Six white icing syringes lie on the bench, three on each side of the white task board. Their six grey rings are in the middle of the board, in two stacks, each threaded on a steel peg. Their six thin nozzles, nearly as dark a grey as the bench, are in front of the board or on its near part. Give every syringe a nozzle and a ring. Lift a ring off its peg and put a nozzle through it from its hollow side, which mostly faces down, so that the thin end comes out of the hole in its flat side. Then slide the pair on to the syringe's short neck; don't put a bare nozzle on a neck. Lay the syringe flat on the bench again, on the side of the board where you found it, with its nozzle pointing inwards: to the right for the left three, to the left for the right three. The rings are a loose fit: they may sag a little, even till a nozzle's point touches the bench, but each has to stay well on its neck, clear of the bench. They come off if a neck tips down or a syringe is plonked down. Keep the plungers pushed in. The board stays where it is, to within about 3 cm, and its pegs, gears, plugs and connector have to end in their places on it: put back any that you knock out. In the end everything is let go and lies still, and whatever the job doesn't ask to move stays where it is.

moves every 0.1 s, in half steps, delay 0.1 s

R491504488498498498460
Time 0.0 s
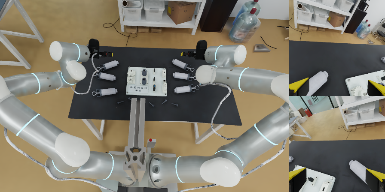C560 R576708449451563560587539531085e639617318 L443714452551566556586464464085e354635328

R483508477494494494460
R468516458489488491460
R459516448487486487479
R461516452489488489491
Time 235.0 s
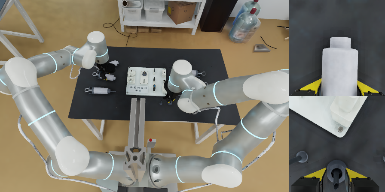C560 R551754383500600500589500546016e610605319 L434757434500600499477499403043e375635345

R500500500500500500494 L512422505499500486490
R500500500500500500495 L511432509501500490490
R500500500500500500495 L514434507501498484490
L524428499496500472490
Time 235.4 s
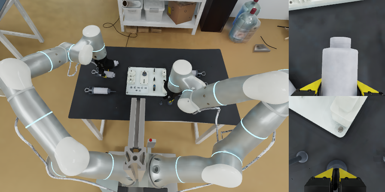C560 R551754383500600500589500546006e610605319 L436747434507600497477499403043e372632341

L514436501497500476490
R500486500 L512440499497498476490
R500472500 L526432497494498468490
R494470504e529498484 L518442499497498476490
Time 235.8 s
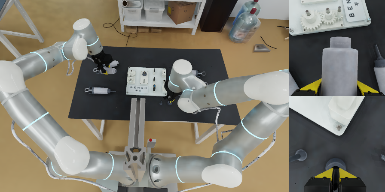C560 R552753382501600499589500546006e611605318 L441735433526596493476499403043e368631337

R492438504e548494463 L524442493497498474490
R494406502 L543430482494500464490
R487376511 L549426477492500460490
R481364515504498506495 L549428475492500460490
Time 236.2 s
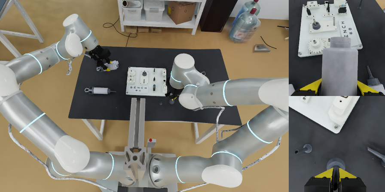C560 R553741382502600498589499546006e620603311 L448723430547587489477500403043e363632334

R483364519504498506495 L553430471492500460490
R484362529506498504495 L555430471492500460490
R486382529506500504495 L547442475494500468490
R486400529506500504495 L541456480495500474490
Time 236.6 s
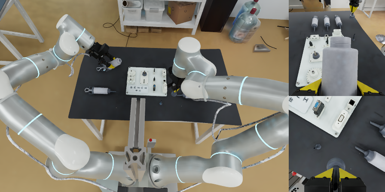C560 R553718384501600498589500546006e628602300 L458709425569570484478499402043e359633331

R491416525 L539458482497500476490
R493440518 L525470487497500484490
R493440518 L529478486497500484490
R497434516 L542478490497500478490
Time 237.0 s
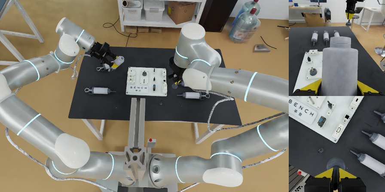C560 R552703388501600499589500546006e630602297 L465703422579558482478499402043e357634330

R493420524 L549482483495502474490
R491438521 L539490486497502482490
R483440521 L545496486495502482490
R479436519 L559492487495500474490
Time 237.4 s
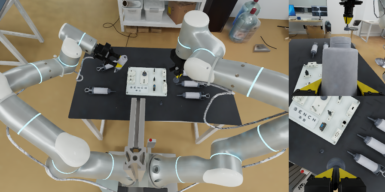C560 R552692391500600499589500546006e630601296 L472700420587546481479500402043e356637332

R475430523 L563498485495502474490
R455442526 L565502478493504474490
R439456527 L567496484494502472490
R433464526 L567496482494502472490
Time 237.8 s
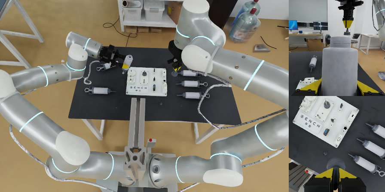C560 R547681395500600499589501546006e624600297 L483699419594528480479500402043e356643337

R429470526 L563496479495502474490
R427472526 L557496483495502476490
R425476524 L555494483495502476490
R445484519 L539494488495502484490
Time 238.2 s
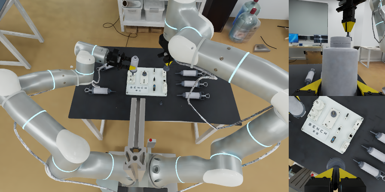C560 R534675399500600499589501546006e611597301 L494699416597511480480501402043e356651343

R445484519 L529496488497502490490
R439482521 L522492497499500490490
R427478526 L524494497497500490490
R445486519 L518496497500502494490
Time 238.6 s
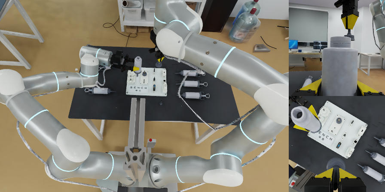C560 R523671403500600499589500546006e601597305 L499699415598502479479500402043e356656346

R447486519 L510494497
R443484521 L504492502
R439484523 L500494504
R445486519 L500494504
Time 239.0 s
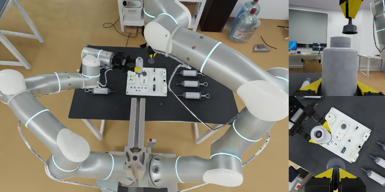C560 R512667406500600500589500546006e591598308 L501699414598501478478499402043e356658347

R467494512 L500496502
R474498509 L500496502
R474500507
R474502509
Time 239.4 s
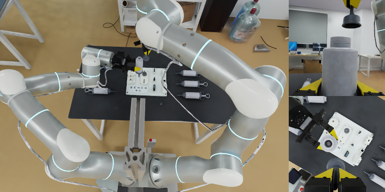C560 R506666408500600500589500546006e584599311 L501699415598501478478500402043e356658347

R476502507
R482504505
R484502505
R486504505
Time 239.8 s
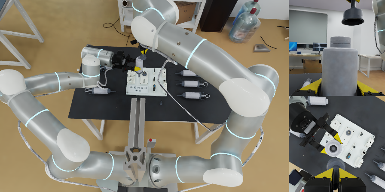C560 R502665410500600500589500546006e580600312 L501698415598501478478500402043e356658347

R490504503
R492508500
R492512502
R492512502
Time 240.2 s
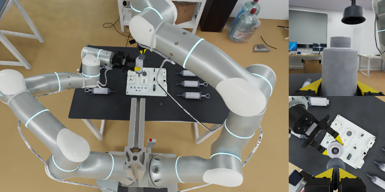C560 R500666410500600500589500546006e579601313 L501698415598501478478500402043e356658347

R494508500
R496504500
R496504500
R498504500
hold
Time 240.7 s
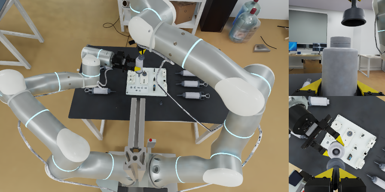C560 R500666410500600500589500546006e578601313 L501698415598501478478500402043e356658347

hold
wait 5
R495506510
R491514519
R489522525
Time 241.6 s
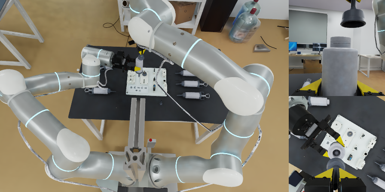C560 R499668411500600500589500546006e578602314 L501698415598501478478500402043e356658347

R489524527
R493524518
R496522508
R498520502
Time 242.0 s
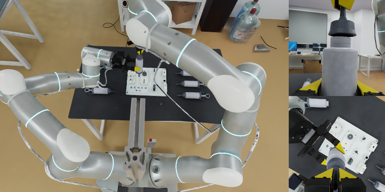C560 R497672415500600500589500546006e575604317 L501698415598501478478500402043e356658347

R500518500
R500512504
R498506506
R497502510
